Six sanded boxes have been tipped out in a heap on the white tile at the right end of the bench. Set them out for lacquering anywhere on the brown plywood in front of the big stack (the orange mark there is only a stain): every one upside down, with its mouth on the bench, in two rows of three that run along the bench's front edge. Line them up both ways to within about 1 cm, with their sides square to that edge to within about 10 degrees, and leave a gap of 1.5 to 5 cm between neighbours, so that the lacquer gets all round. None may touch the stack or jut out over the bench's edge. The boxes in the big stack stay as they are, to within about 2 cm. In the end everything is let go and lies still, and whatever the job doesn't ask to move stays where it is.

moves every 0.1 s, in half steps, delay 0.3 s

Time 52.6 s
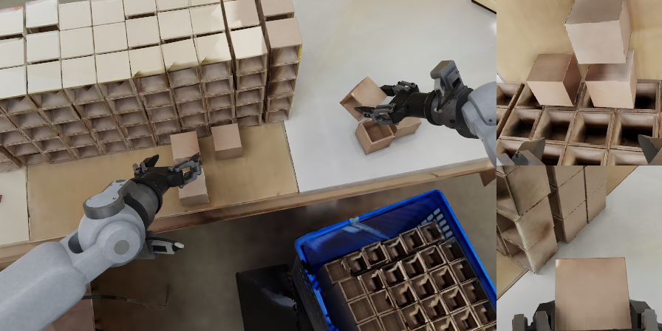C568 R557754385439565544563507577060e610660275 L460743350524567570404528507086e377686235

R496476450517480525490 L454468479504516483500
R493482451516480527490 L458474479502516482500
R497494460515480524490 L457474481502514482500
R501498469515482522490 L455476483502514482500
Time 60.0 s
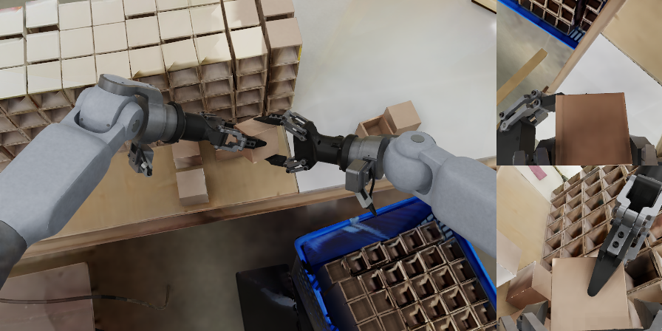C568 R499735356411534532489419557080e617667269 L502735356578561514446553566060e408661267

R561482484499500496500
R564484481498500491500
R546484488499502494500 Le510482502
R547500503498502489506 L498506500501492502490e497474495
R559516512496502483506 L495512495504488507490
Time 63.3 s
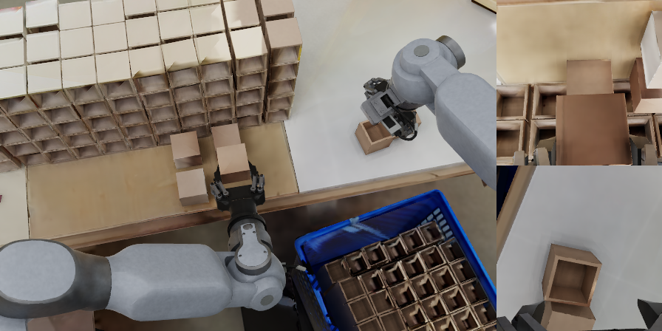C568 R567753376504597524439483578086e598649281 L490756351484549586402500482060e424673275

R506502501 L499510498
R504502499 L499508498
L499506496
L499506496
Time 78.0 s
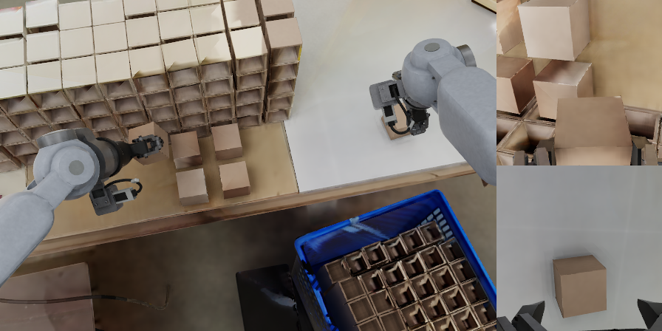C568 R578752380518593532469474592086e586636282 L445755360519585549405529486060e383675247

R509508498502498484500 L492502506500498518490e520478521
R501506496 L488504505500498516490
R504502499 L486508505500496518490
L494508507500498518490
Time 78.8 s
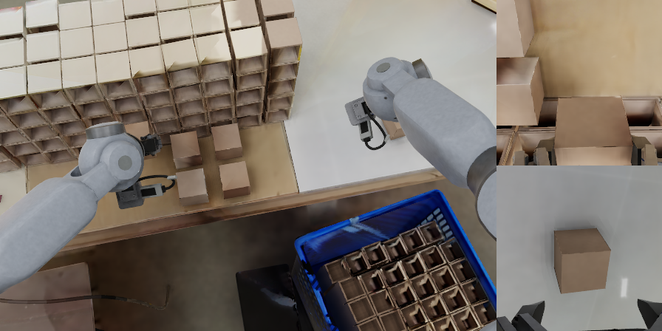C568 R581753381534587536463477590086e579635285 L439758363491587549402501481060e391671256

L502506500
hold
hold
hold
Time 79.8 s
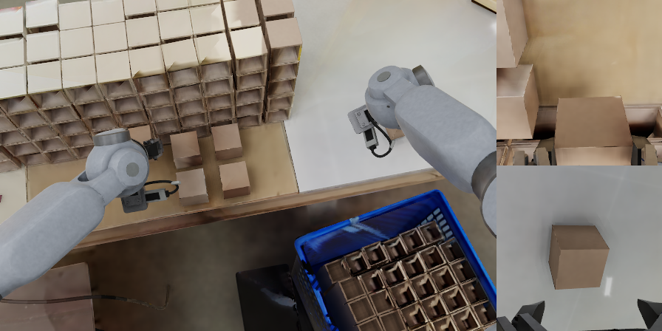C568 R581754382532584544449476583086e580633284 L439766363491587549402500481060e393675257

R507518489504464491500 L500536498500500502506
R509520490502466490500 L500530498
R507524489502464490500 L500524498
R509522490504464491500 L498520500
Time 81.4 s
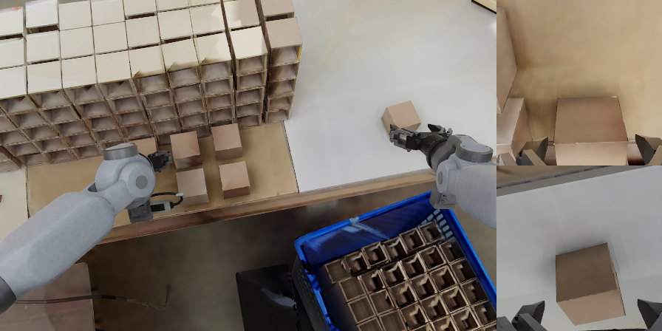C568 R585770379488572569401495488086e589637282 L439774361490587548402499482081e393678257

R500506510506476493500 L503452480508518477500
R500520516503484495500 L487438476512518474505
R500528527 L497438470512520474505
R489526530 L500440465511520472500
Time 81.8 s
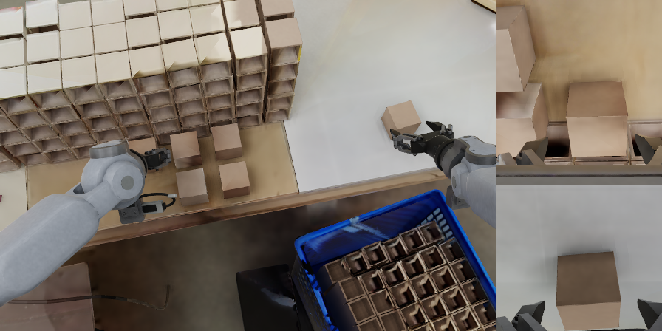C568 R585772380479571567404499471086e589642284 L440763358502586551401509488081e386676249

R487520530 L496438466513520472500
R490516522 L492438465513520472500
R491512519 L492440463511520472500
R493506513500500500460 L490442467512520474500
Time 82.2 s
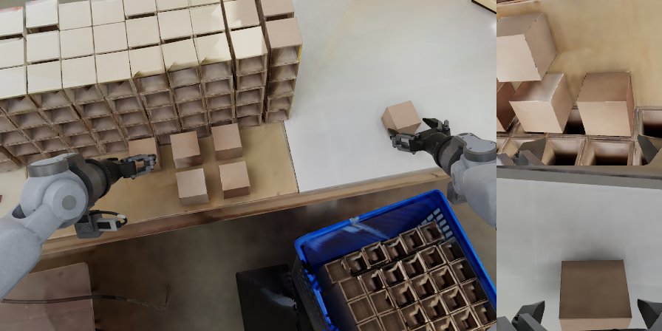C568 R585778384479571567405501470086e588647286 L439752352527578556404529505086e374673234

R494500507500500500460 L490444465512520474500
R495498505500500500469 L490448463511520472500
R495498503500500500485 L488448466511518472500
R495498503500500500485 L486454472510518474500e491492469
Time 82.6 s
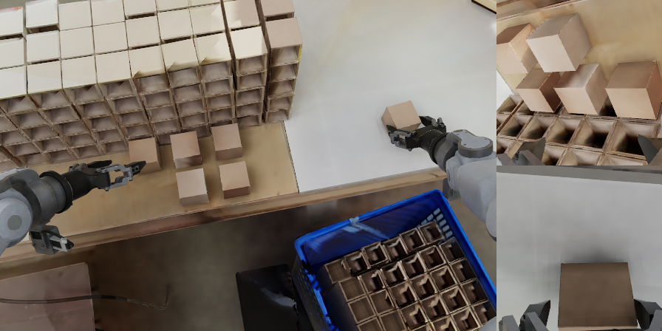C568 R585780386479571567405501469060e587650288 L439740344551565556415547523086e368673220

R495498503500500500485 L488458474510518474500e496492483
R495474503 L486468480510516478500
R498452501 L485474486510516478500
R500444500501500506490 L490482489509516480500
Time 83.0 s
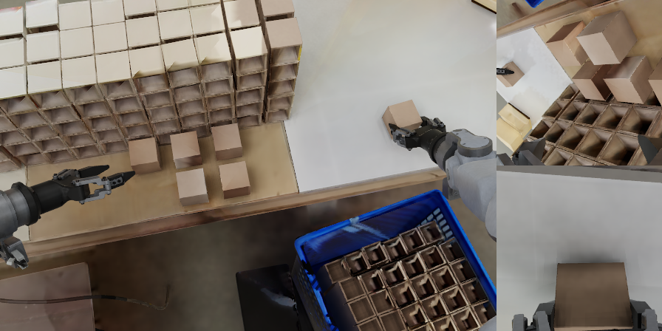C568 R584780386479571567405501470060e587649287 L439729337572548551431561540086e366673213

R499452494499500514490 L489492493507512481500
R502456476496502524490 L494496499503506488500
R497452462494502532490 L495504503
R494452449493502535490
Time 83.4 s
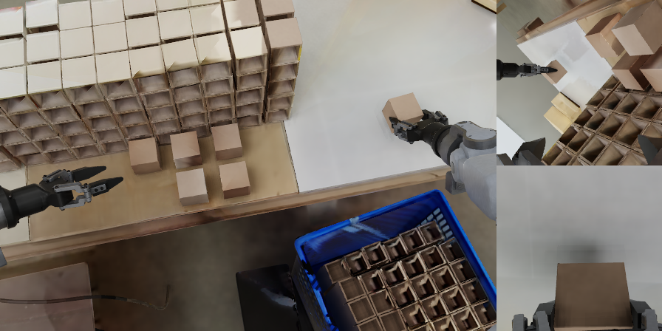C568 R583770386475570566405496469060e590643284 L438724334584532544447568551086e366674213

R492454449493500535490
R496474466497500522490
R498478473498502518490
R491474469496500524490e524494477
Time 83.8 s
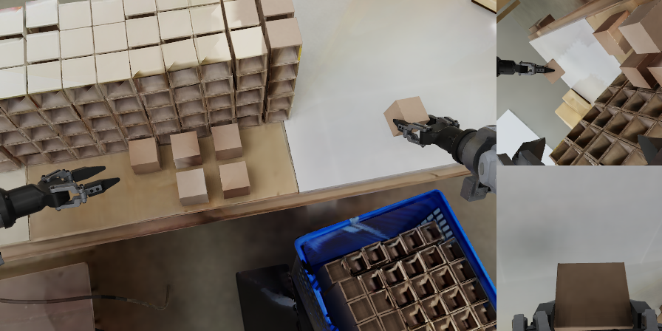C568 R580760377458565563409471470060e599639277 L437725334584531544448568551086e366674215

R497476468495502521490
R503488480497502512490
R497488485497500514490 Le501488504
R498488483496500517490 Le501488504
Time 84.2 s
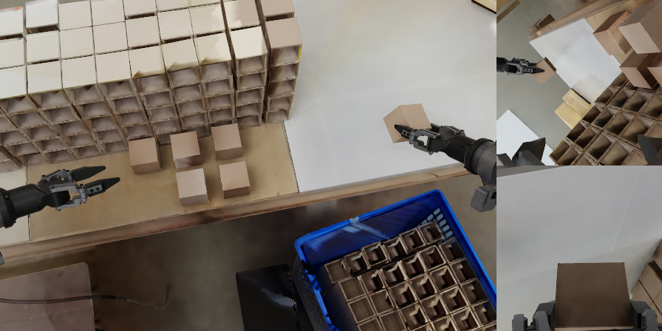C568 R579756371450560562414458471060e605638271 L437725334584531544448568551086e366674215

R501486488498500516490
R500486492499500514490
R499488494499502512490
R498490491499502514490
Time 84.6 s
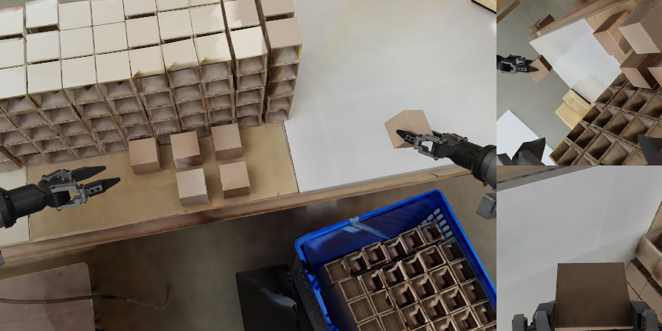C568 R579754368443556560419448472060e609639269 L437725334584531544448568551086e366673215

R497490489497500520490
R499492494498500516490
R504496499499500506490
hold
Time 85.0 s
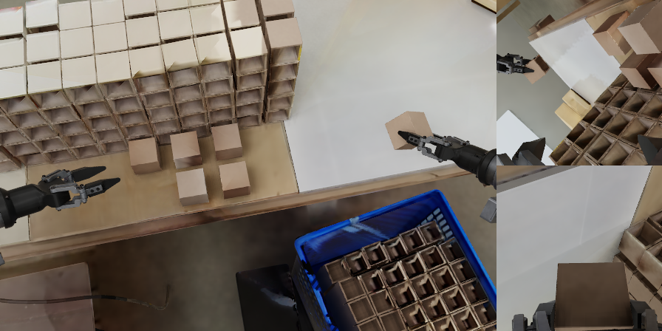C568 R577752366437550559425439473060e612641267 L437725334584531544448568551086e366673215

hold
hold
hold
R482494498504492499490 L478496490
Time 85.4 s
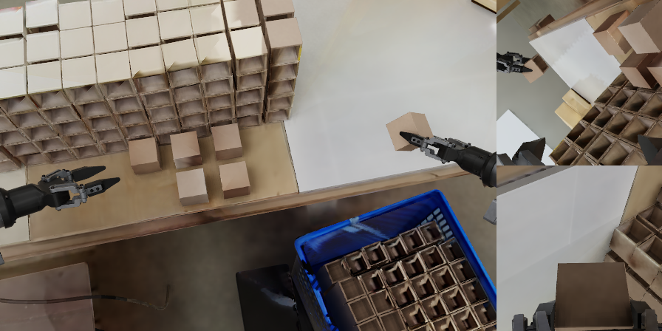C568 R578751365436549559427437474060e613642267 L437725334584531544448568551086e366673214

R465490493509482496490 L457490481
R445488491510478492490 L439490479
R435486488508480492490 L441490480
R443488488505486495490 L454494485
R443490488505486497490 L464496489
R436492485507484496490 L468496488
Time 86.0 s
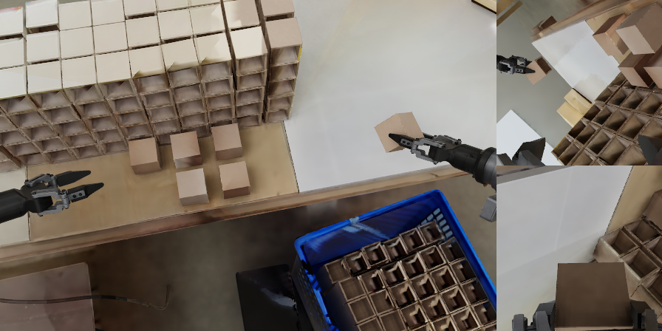C568 R568749364431549553429442460060e610641268 L428722330585531544449568552086e365672211

R425486486510482494490 L466494488
R453492489505488497490 L477498492
R453494489503488497490 L477498492
R442496486505486495490 L474496488
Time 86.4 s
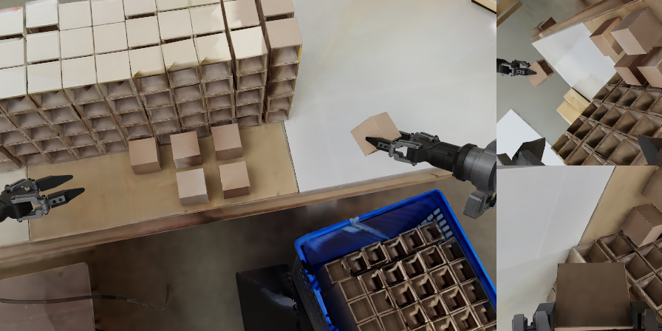C568 R556747361427549548432447449060e606638270 L422721327585531544448568552086e365671208

R423492486508482494490 L464496487
R455496491505488497490 L477498492
R455496491505488497490 L477498494
R444502486505486495490 L474496490
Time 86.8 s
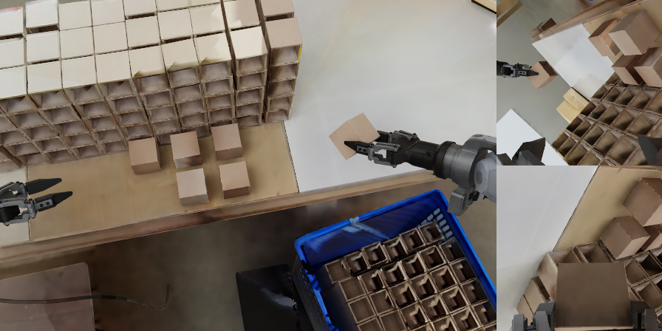C568 R544745359424549542436452441060e602635273 L418720325585531544449568552086e364671207

R424498484508482494490 L466496488
R453500489505488497490 L477498492
R453502489505488497490 L481498493
R442506486506484493490 L481498491
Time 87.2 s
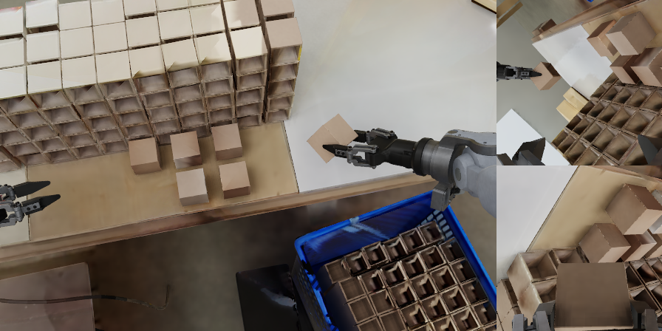C568 R533744357422550537441457432060e597634276 L413719324585531544448568552086e364671205

R424502484508482494490 L473498491
R455502489505490497490 L483500494
R456506487503488497490 L485500494
R442508486505484495490 L485498492
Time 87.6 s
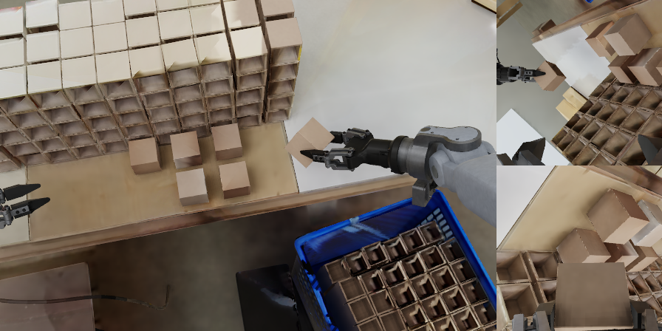C568 R522744355420551531447462424060e590632279 L410718322585531544449568552086e364671204

R425504486508482494490 L481498493
R457506492505490497490 L486500497e500488498
R455506491505488497490 L487500495e500488498
R444512486506484493490 L485500494
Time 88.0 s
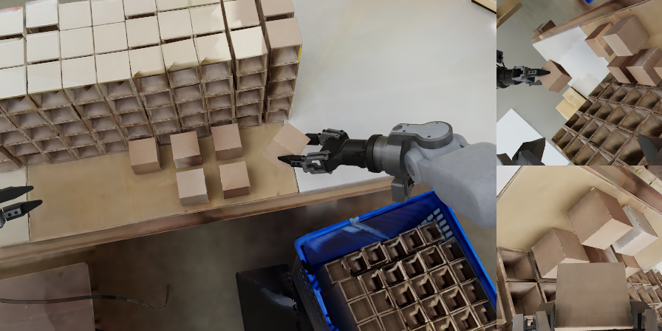C568 R511745352419553525453467418060e584632282 L407718321585531544448568552086e364670204

R423508486508482494490 L483498494
R456506494505490497490 L488500497
R457510492505488497490 L489500495
R445512491507484496490 L485500494
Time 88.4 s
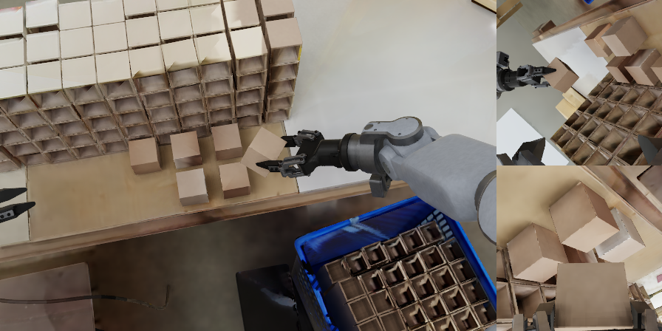C568 R499747350418555519461472412060e576632284 L405717320584531544448568552086e364669204

R426512484510482494490 L481498493502498500500
R456508494505490495490 L487500495
R457510492505488497490 L495500497
R447514491507486496490
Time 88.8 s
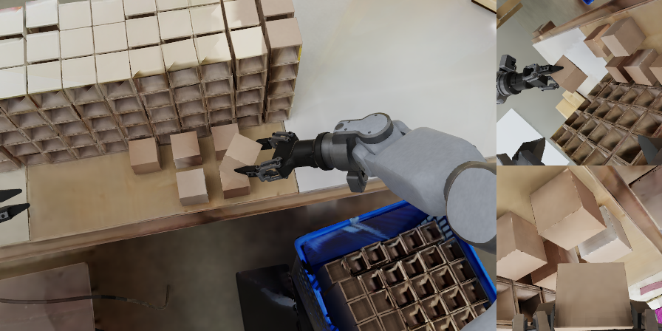C568 R488749348419557513469477408060e568633287 L403717320584531544448568552086e364669203

R428516485508482494490
R455510491505488497490e492516508
R456514494505488497490e500522510
R448518496505488495490
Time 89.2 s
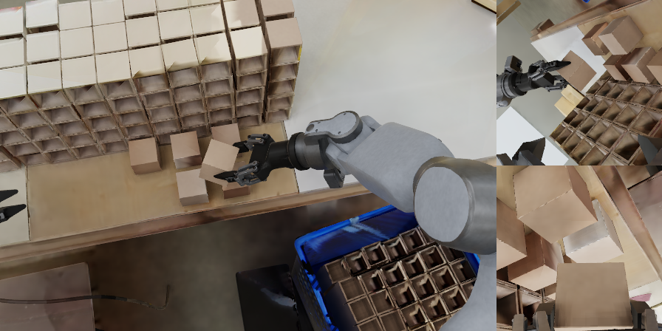C568 R477751346420559507478482404060e561635289 L402717319584530545448568552086e364669203

R427518488507482496490 Le501490504
R456512494505488497490 Le501488504
R460518495505490497490e495528511
R449526492508486494490e491536512
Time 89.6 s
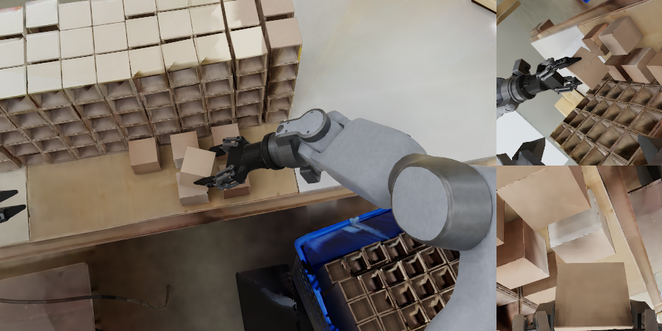C568 R466754344421561501488487402060e556639291 L402717319584530545448568552086e364669203

R431528487507484496490
R456516496504490499490
R462524495505488497490
R454534495508484494490e481548512
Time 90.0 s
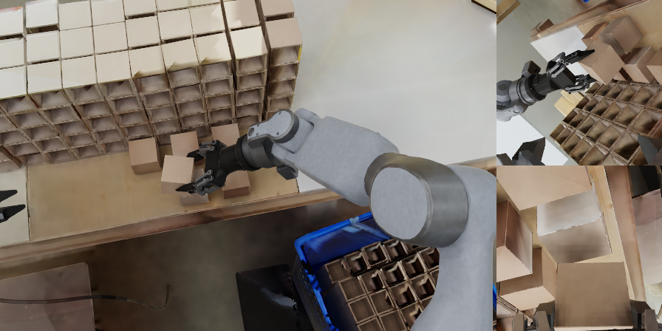C568 R456759341424564497497491400060e551644293 L402717319584531545448568552086e364668203

R447536489508482494490e485554513
R453534497509482498490
R462542497510478494490
R478546499508484494490
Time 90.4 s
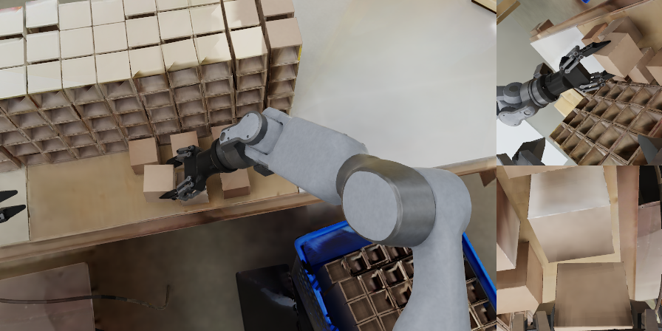C568 R447765339427568491508495400060e544652295 L402717319584531545448568552086e364667203

R494542507505492497490e504550507
R505538505502498499505e525550508
R497528503
R498522501
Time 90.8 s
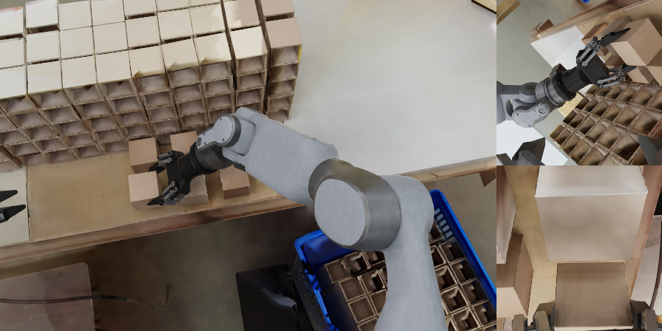C568 R443773339431571486520501402060e540661296 L402717319584531545448568552086e364667203

R501522502
R500514500500500500514e514522503
R500508500500500500511e514516501 Le501490504
R499498504500502502508 Le501490504
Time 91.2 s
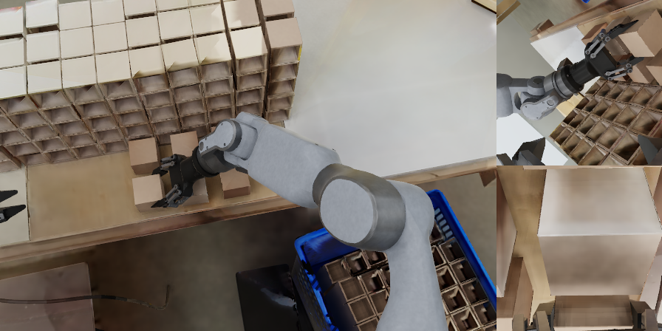C568 R442778339430570486519500402060e542667297 L402717319584531545448568552086e364667203

hold
hold
hold
hold
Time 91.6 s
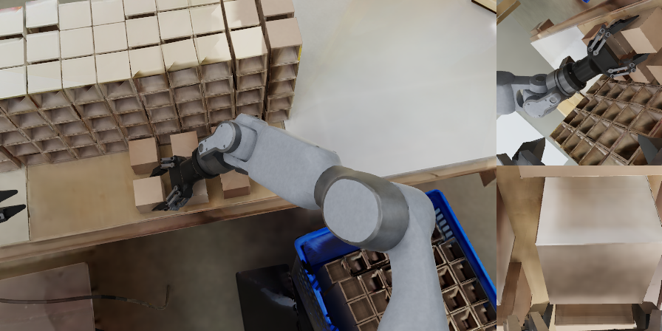C568 R442779339430571486520501402071e543669297 L402717319584531545448568552086e364666203

R506482499
R512464501
R517442506
R520432503e544460498
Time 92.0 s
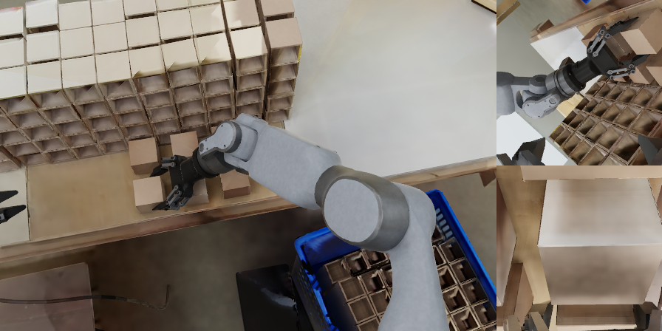C568 R443778339430570486520500402071e545667297 L402717319584531545448568552086e364666203

R516440502e544470498
R512440501
R515436497
R518436502
